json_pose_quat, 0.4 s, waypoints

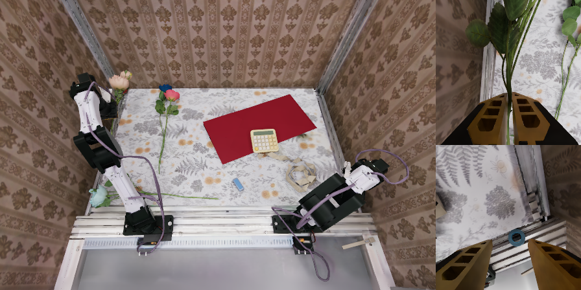R 100 -491 68, 2 -14 -99, -37 -92 12, 50. L 446 495 167, 30 6 -95, 15 -99 -1, 4. Camera -175 7 948, 51 1 -86, 0 -100 -2
{"right": {"position": [0.100, -0.491, 0.068], "rotation": [0.067, 0.980, -0.186, 0.021], "gripper": 0.050}, "left": {"position": [0.446, 0.495, 0.167], "rotation": [0.018, -0.986, -0.072, -0.153], "gripper": 0.004}}

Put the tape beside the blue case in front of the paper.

{"right": {"position": [0.072, -0.496, 0.068], "rotation": [0.005, 0.993, -0.018, -0.120], "gripper": 0.062}, "left": {"position": [0.459, 0.527, 0.079], "rotation": [0.016, -0.986, -0.072, -0.149], "gripper": 0.000}}
